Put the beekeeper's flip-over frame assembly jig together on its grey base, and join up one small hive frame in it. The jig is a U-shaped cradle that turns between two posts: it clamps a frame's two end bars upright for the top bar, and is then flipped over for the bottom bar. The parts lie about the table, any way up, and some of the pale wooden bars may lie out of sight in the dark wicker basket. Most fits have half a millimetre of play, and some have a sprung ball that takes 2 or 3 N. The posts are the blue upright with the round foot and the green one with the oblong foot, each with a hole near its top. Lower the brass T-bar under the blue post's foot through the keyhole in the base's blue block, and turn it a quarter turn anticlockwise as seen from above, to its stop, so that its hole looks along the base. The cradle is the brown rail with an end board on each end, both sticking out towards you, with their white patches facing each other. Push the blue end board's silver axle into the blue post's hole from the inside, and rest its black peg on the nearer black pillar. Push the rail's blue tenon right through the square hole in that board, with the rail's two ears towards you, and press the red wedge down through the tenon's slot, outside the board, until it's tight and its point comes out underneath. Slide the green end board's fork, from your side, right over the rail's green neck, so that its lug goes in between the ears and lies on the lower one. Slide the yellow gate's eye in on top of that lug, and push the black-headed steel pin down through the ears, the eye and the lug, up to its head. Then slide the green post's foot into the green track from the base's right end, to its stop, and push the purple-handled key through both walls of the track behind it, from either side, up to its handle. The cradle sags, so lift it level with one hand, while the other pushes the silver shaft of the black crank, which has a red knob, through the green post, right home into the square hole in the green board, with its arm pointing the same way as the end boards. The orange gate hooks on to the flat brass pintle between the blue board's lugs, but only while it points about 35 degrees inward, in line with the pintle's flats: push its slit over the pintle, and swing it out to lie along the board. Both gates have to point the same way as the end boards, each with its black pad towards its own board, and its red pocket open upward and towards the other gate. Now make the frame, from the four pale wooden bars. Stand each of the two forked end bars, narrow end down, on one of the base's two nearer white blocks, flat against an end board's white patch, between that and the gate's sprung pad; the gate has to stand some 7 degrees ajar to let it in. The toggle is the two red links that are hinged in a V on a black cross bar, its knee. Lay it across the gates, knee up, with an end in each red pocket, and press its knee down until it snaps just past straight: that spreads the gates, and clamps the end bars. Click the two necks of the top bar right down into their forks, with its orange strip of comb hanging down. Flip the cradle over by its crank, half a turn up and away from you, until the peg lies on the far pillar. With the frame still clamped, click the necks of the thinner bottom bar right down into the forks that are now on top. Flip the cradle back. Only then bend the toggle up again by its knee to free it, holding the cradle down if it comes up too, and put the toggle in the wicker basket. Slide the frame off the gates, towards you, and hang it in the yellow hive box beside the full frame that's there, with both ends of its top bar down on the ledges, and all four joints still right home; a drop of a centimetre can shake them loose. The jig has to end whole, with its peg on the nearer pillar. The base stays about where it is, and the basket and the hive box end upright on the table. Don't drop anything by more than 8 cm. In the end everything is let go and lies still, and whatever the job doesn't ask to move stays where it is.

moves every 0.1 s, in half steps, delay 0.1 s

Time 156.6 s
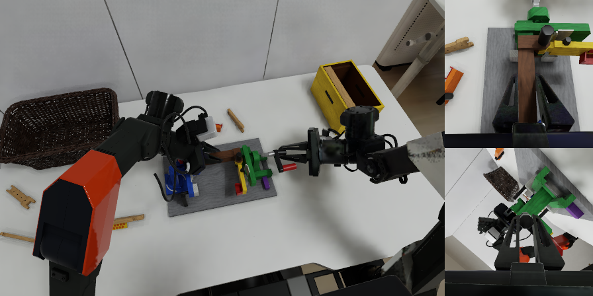C560 R536647335409537521512569429015 L500647333575564513519498402020

L502492502
L502492502
L500492500
L500494500
L500494502
L500496502
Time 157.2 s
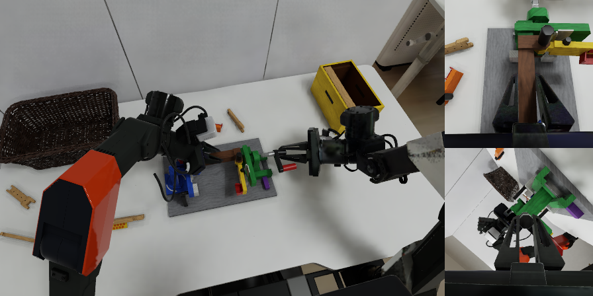C560 R536647335409537521512569429016 L500647333576564513519497402020

hold
hold
L500496502
hold
L500496502500498498490
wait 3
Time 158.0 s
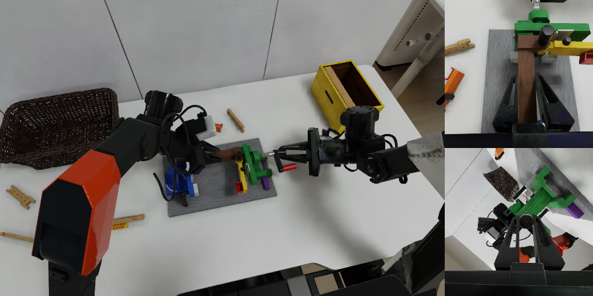C560 R536647335409537521512569429016 L501646333576563513519497402020

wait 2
R498502500500498500490
hold
R494502499
R492502498
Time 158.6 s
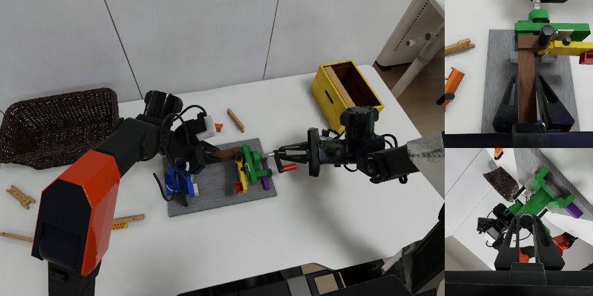C560 R536648335409537520512569429016 L500646333576563513519497402020

R490502498
R490502498
R491502496
R493502496
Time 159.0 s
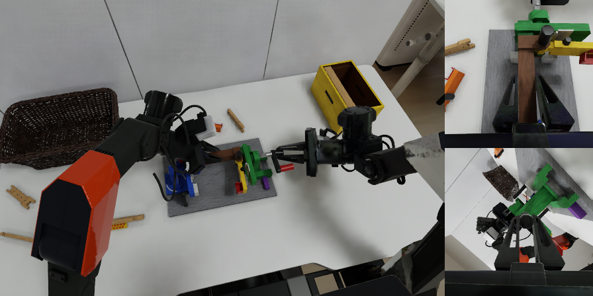C560 R534647335409537520512570429016 L500646333576563513519497402020

R488502497
R486502497
R487502495
R486502497
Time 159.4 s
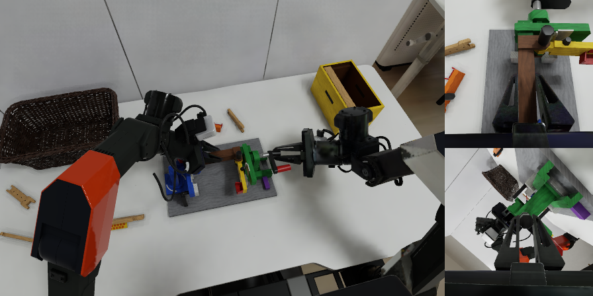C560 R532647335409537520512570429016 L500646333576563513519498402020

R484502497
R484502497
R484502497
R484502497
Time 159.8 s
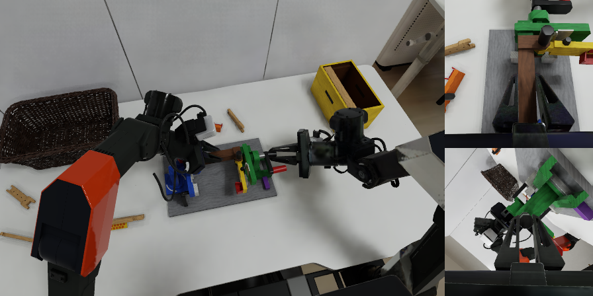C560 R530647334409537521512569429016 L500646333576563513519498402020

R486502497
R488502497
R490502498
R489502495
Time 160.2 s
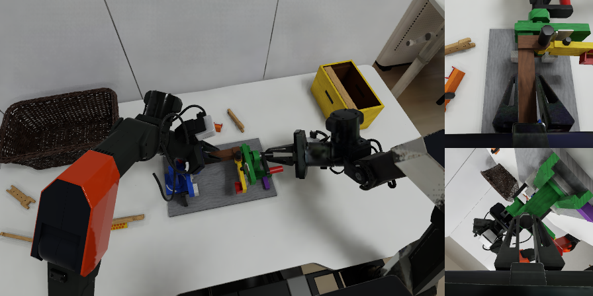C560 R528647334409537521512569429016 L500646333576563514520497402020

R489502495
R491502496
R490502498
R492502498
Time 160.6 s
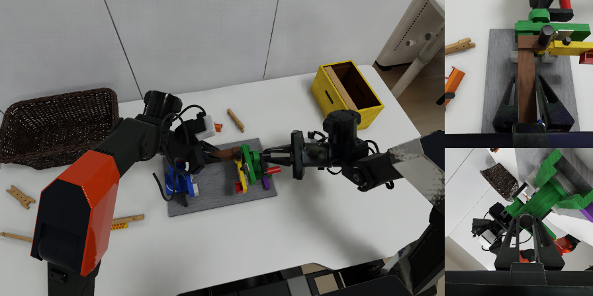C560 R526647334409537521512570429016 L500646333576563514520497402020

R495502497
R495502497
R495502497
R495502497
R495502497
R495502497
R495502497
R498500498500498500514 L500500500500500500514
R500496500502500500511 L500500500500500500512
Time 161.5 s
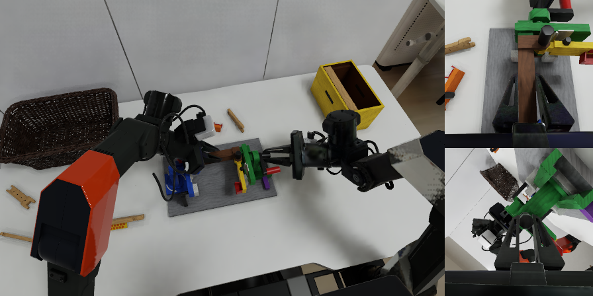C560 R526647333409537521512569429017 L500646333576563513520497402021

R519490498502502500508 L484490499500500502507
R536484496 L468482495
R557476494 L447464497498494498500
R567470492 L433452498497488495500
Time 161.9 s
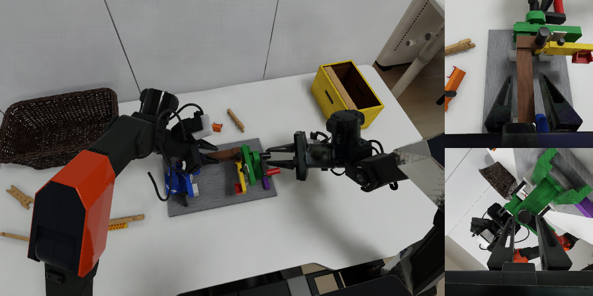C560 R529647332409537520513569429026 L498643332577563513519497402030

R544474514522494495500 L410440501486472480520
R515482536541484489500 L397434504476456468520
R485490550550478486500 L382434498475450464511
R472506551550476486500 L381434484476454460500
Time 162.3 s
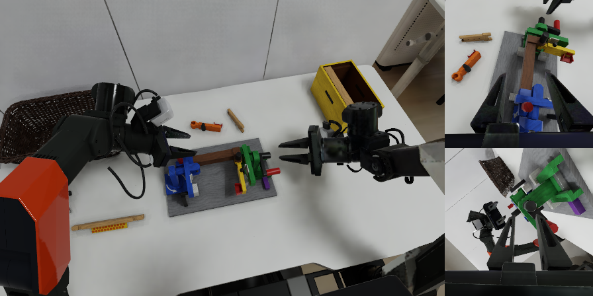C560 R535642334410538519523581446026 L482630332583551523537482409049

R466512552551474485500 L385438466477458458500
R463518549551474483500 L386446459477458458500
R461518549552474485500 L404456450480466463500
R459518546551472485500 L417464447483472467500
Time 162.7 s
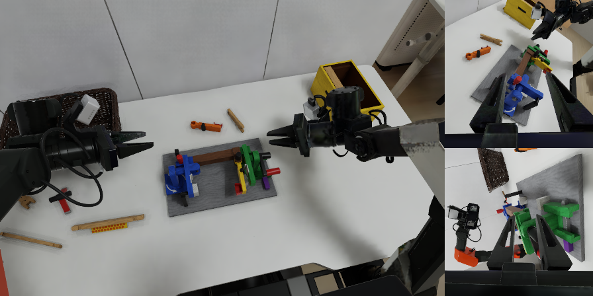C560 R529643344410540518539591488026 L461616326586529541550454427050

R458522544551472485500 L437478451485478474500
R456522543551470485500 L448484458488482479500
R456526540551470485500 L473496476492490488500
R455528539551470485500 L487504493497494497500
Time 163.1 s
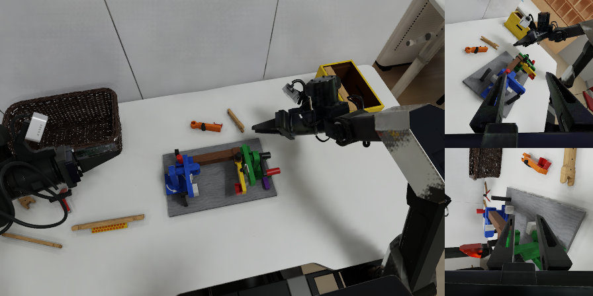C560 R520646353411543516546582534026 L450610317585518550549440437050

R455530535551470485500 L496508499
R453530535550470486500 L496508499
R454530531550470488500 L496508501
R455532529548472488500 L496508501
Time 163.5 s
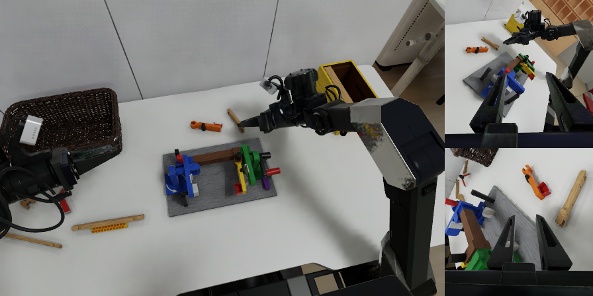C560 R511649359412546514541556572026 L449610317585517550549439438050

R456534525546472488500 L498506502
R456534521546470488500 L498504500
R463532518537476490500
R470528514528482492500
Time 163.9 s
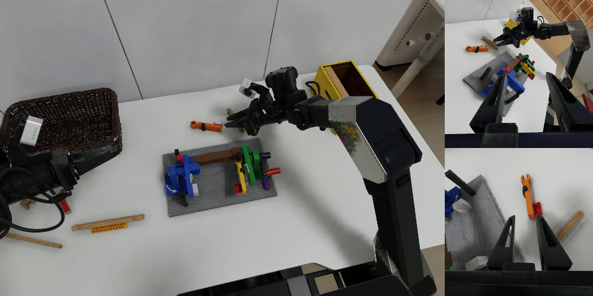C560 R503654364413548513527523594026 L449610317585517551550439438050

R479522510522486493500
R484518509518488494500
R492510507509494498500
R499506504
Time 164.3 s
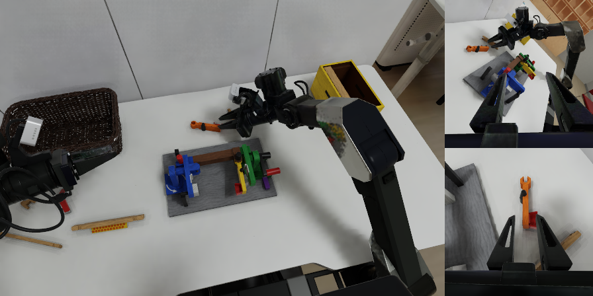C560 R498657366414550512518507598026 L449610317584518551550439438050

R502504502
hold
hold
hold
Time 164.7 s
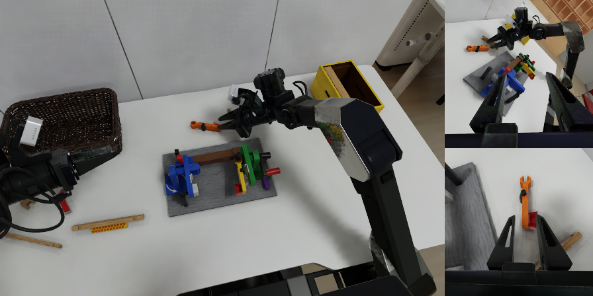C560 R498658366414550511517507598026 L449610317584518551550439439050

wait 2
R489508502504502501500
R477516503508506500500
R469522499
R464526494
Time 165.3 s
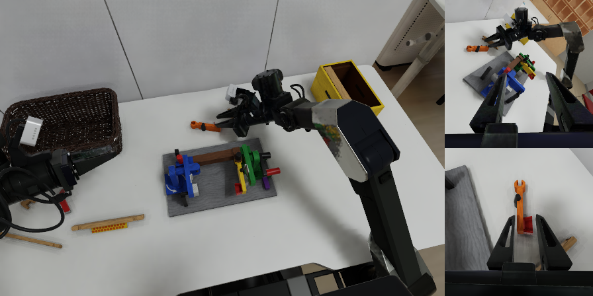C560 R496659367414549516520503598026 L449610317584518551550439439050

R471522500
R479516502
R490510500498498500474
R494504499498498500474
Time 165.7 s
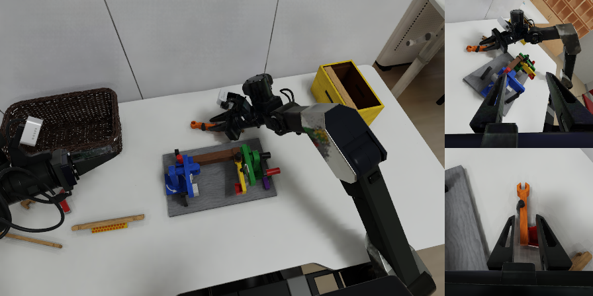C560 R491662367415549516520503598019 L449610317584518551550439439050

R498502500500500500488
R498502498500500500492
R498502498500500500492
R498502498500500500492
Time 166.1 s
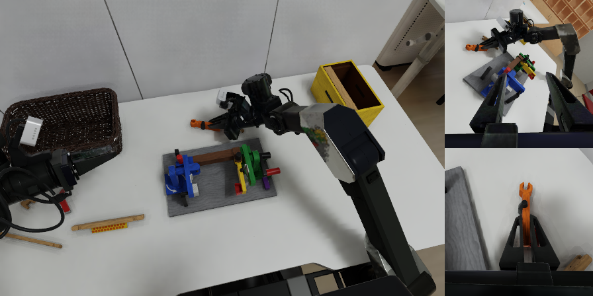C560 R491662368414549515520503598009 L449610317584518551550439439050

R500488498
R502472500
R502464500
R502456502
R502466502
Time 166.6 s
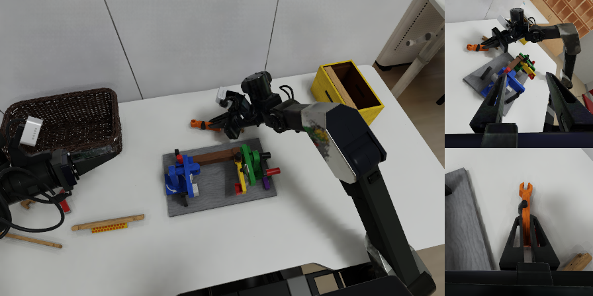C560 R491660367415551514520505598009 L449610317584518551550439439050

R502480502
R502492502
R502494502
R502494502
